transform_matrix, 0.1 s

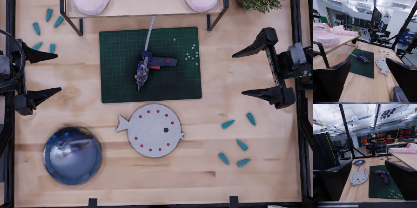R -16 -193 231, -16 99 3, 97 16 -16, 80. L 4 236 180, 15 -97 -18, -96 -18 21, 80. Camera -115 -5 844, 6 0 -100, -2 -100 0
right matrix: 0.161 0.974 -0.159 -0.016 -0.003 0.161 0.987 -0.193 0.987 -0.159 0.029 0.231; gripper: 0.080
left matrix: 0.239 -0.960 0.145 0.004 -0.146 -0.183 -0.972 0.236 0.960 0.211 -0.184 0.180; gripper: 0.080

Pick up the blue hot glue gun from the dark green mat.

right matrix: 0.141 0.983 -0.119 -0.006 0.057 0.112 0.992 -0.170 0.988 -0.146 -0.040 0.226
